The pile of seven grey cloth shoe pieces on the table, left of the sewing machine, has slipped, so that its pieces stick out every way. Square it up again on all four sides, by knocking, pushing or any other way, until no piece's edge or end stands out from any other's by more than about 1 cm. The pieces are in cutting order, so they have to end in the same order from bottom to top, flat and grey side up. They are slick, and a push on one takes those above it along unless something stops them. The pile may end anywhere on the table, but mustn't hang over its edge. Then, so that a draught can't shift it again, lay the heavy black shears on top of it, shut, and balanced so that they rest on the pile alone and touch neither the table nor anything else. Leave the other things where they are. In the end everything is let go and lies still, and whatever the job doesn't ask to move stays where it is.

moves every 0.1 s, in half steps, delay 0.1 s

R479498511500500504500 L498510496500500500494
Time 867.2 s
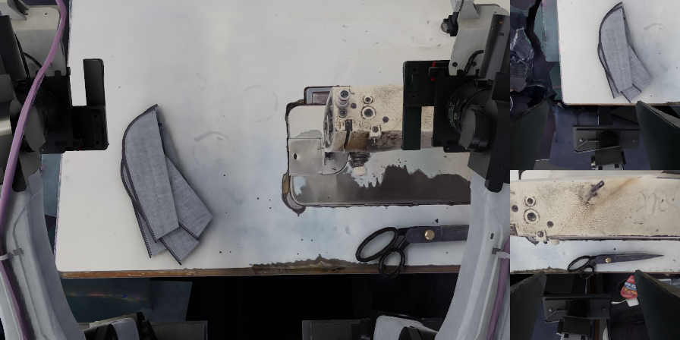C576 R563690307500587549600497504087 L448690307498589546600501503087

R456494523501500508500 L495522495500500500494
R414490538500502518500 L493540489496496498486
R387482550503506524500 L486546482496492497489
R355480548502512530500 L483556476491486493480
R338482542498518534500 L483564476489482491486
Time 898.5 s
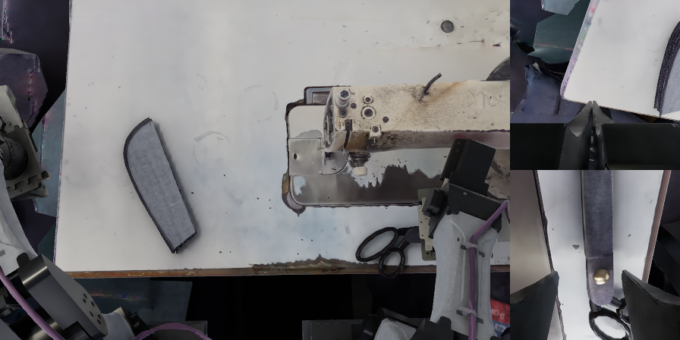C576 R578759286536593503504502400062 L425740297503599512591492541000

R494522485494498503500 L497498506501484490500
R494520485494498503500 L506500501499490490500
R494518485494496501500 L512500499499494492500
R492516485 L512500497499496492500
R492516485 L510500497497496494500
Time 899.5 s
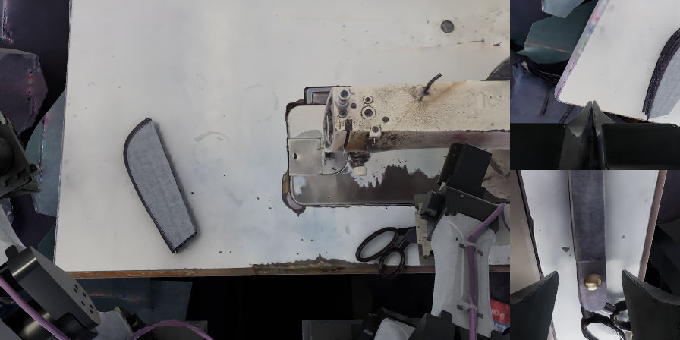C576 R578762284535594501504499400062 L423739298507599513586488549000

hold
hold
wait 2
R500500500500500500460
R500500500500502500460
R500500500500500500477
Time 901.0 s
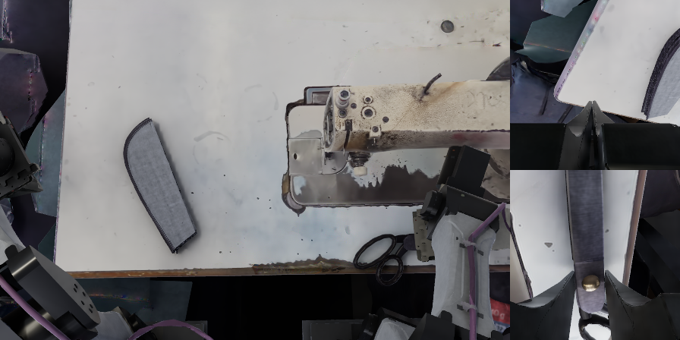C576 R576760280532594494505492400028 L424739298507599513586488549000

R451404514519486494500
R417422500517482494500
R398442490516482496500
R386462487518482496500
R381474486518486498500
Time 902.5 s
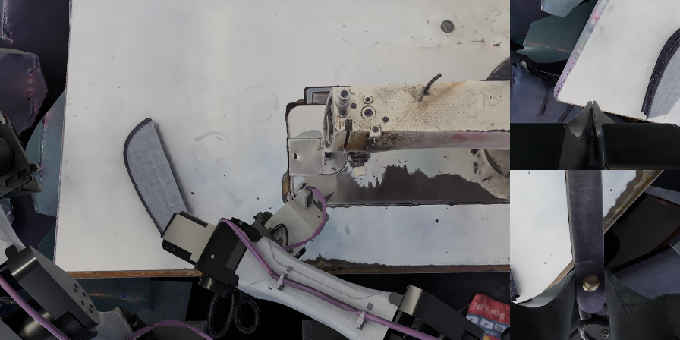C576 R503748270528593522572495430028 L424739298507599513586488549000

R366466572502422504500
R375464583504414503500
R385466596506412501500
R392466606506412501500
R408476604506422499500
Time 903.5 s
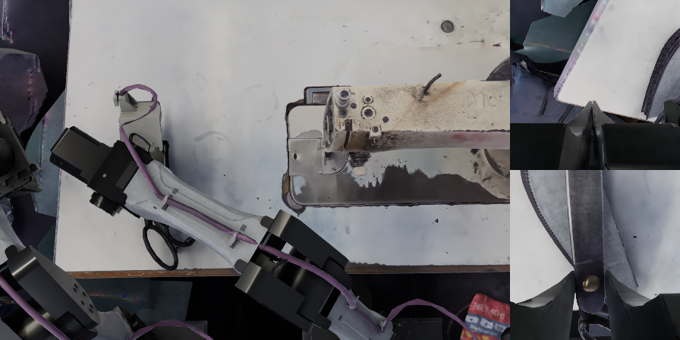C576 R463751298503594533600495506028 L424739298507599513586488549000

R473478527503490510500
R477472523503494510500
R478466519503496512500
R478466519503498512500
R480468517503498510500
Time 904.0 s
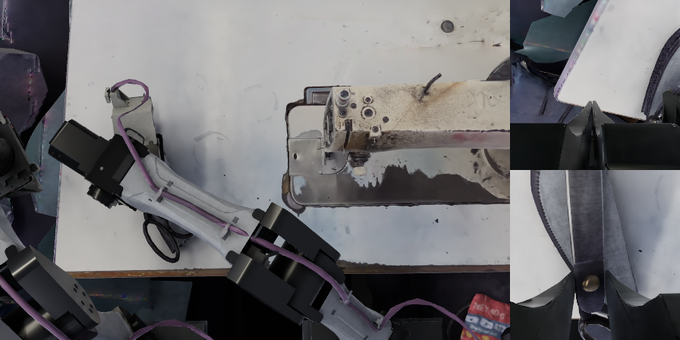C576 R462753300502595533599494511028 L424739298507599513586488549000

R480466517505498509500
R486472514505500507500
R493484505
R498490502
R498492500
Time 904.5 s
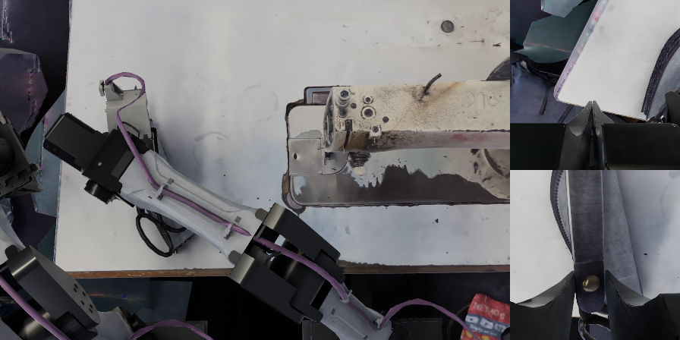C576 R460750302498594534599498512028 L424739298507599513586488549000

R500494500
R500494500
R500496500
R500496500
R500496500
R500496500
R500496500
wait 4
R500504502
R500512504
R503522506
R505530505
R510536501
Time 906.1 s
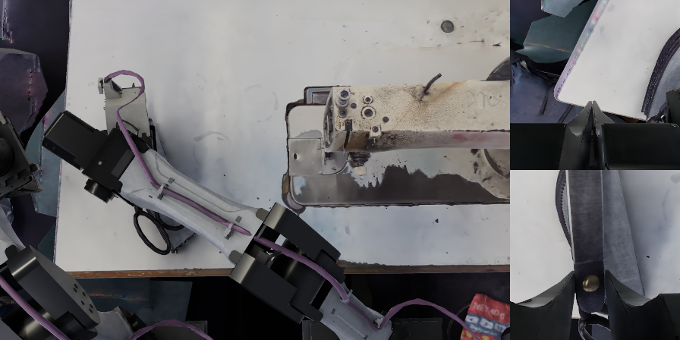C576 R459750303496593536599500511028 L424739298507599513586488549000

R515540494495498495500
R513536494495498495500
R511534493495498495500
R511530493495498495500
R511530493495498495500
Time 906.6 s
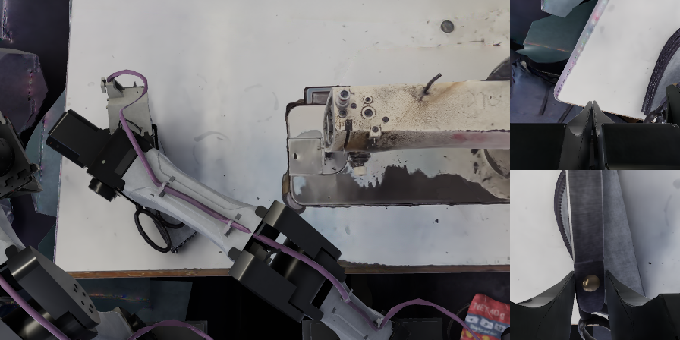C576 R459752304495593536599501511028 L424739298507599513586488549000

R511530491495498495500
R511530491495498495500
R511530493495498495500
R509524493
R505516495
R502512498
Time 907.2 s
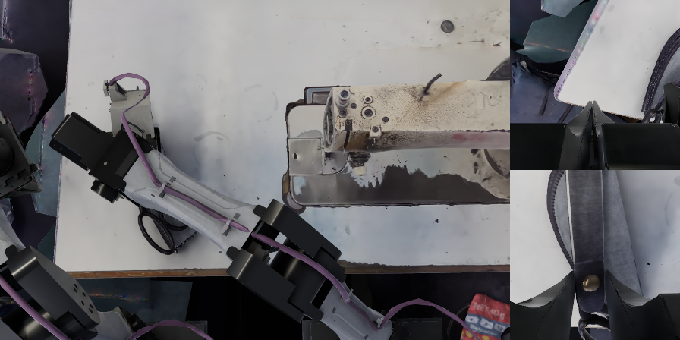C576 R460754303496594535599499512028 L424739298507599513586488549000

R502510498
R500508500
R500508500
R502508500
R500504500
hold
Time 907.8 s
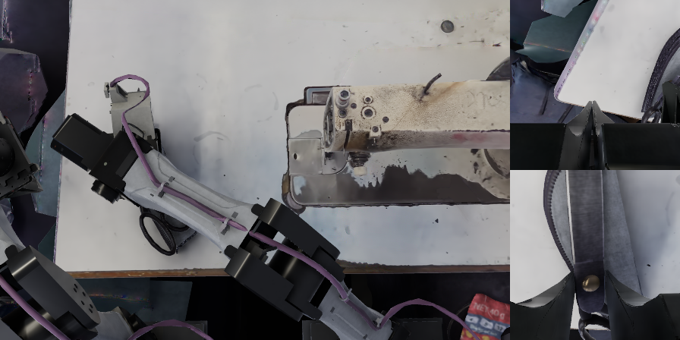C576 R460755303497594534599499512028 L424739298507599513586488549000

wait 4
R500500500
R500502500
R500502500500500500526
R500502500500500500526
R500502500500500500518
hold
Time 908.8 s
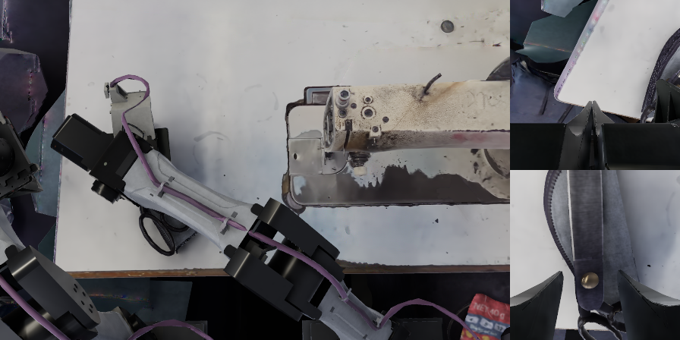C576 R460756303497594534599499512053 L424739298507599513586488549000

hold
hold
R498488504
R497472508
R495452511500500500506
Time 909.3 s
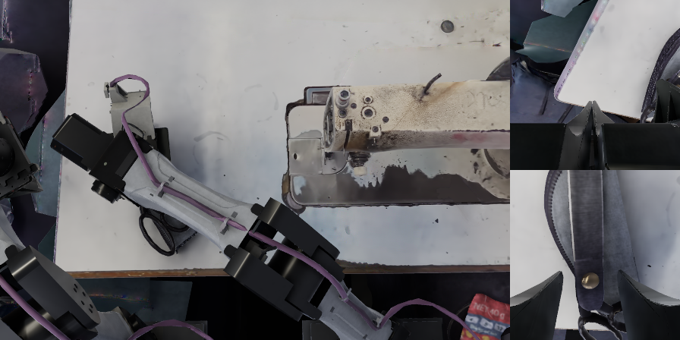C576 R460755303497594534599499512053 L424739298507599513586488549000

R495442509502500502506
R511426507500500502515
R525408505500500500512
R546398513502500504515
R558392517505500509508
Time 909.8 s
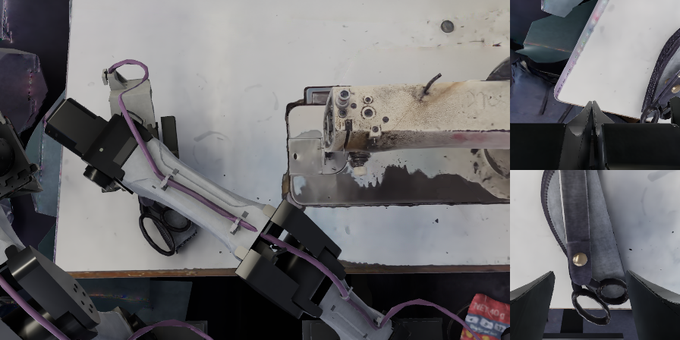C576 R464744304501595532599495512072 L424739298507599513586488549000

R566406512505498509505
R569430506503498508500
R558464495
R543484491
R523490489
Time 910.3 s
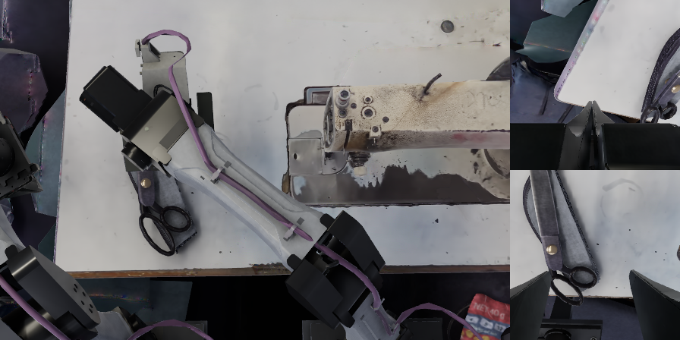C576 R476731308498594535600498510077 L424739298507599513586488549000

R509488489
R503484490
R503484490
R503484490
R503484490
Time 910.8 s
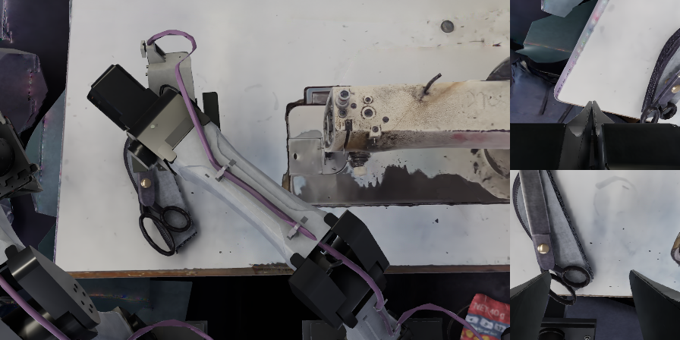C576 R477732308499594534599498511077 L424739298507599513586488549000

R501484492
R499492494
R500500496
R502504498
hold
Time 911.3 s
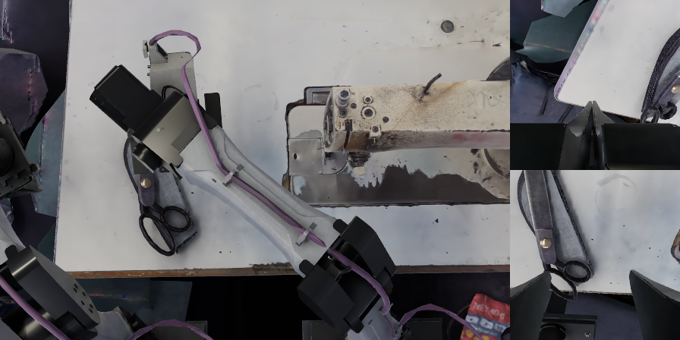C576 R478729307496594534599500511077 L424739298507599513586488549000

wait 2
L500500500500500500540
L500500500500500500540
L500500500500500500540
L500500500500500500540
L500500500500500500534
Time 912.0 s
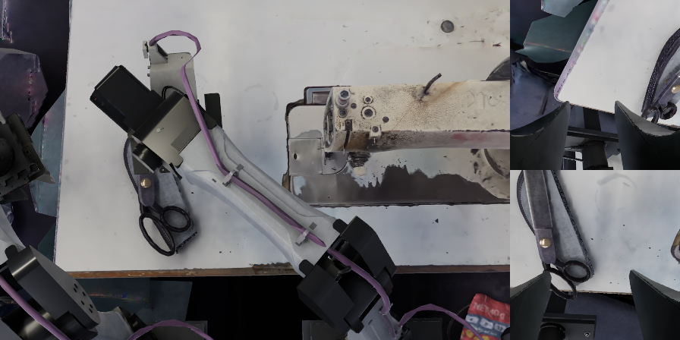C576 R478729307496594534599500512077 L424739298507599513586488549053

L500500500500500500515
hold
hold
hold
hold
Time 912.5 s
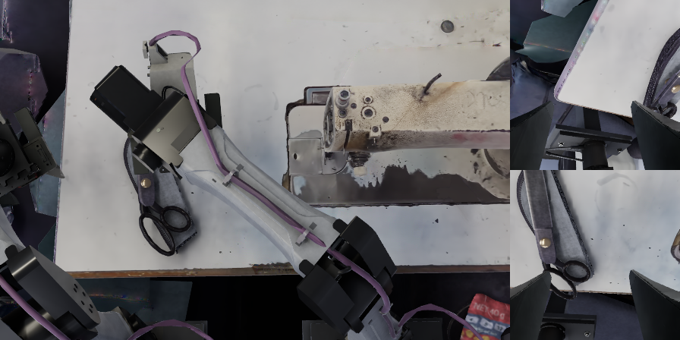C576 R478730307496594534599500512077 L424739298507599513586488549077

hold
hold
hold
hold
hold
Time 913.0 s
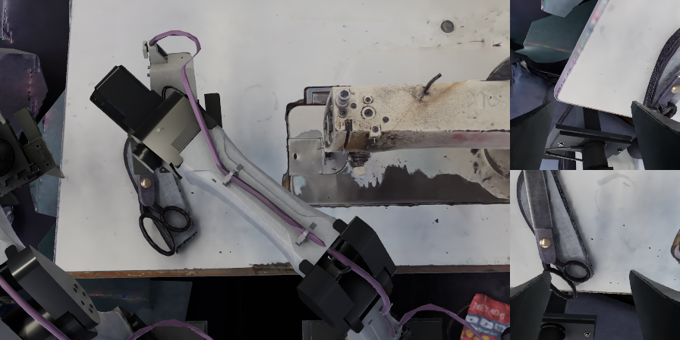C576 R478730307496594534599500512077 L424739298507599513586488549077

hold
hold
hold
hold
hold
